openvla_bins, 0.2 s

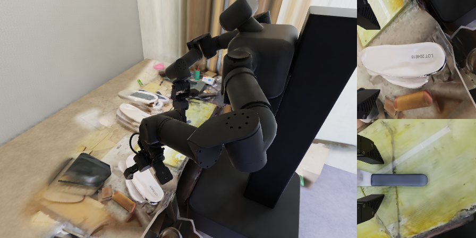R -5 38 1205, -11 82 56, 60 50 -62, 61. L -147 216 842, -24 49 84, -82 36 -44, 108. Camera 806, 0 -78 -63

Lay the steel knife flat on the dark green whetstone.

128 131 130 128 128 128 144 128 128 128 128 128 128 255
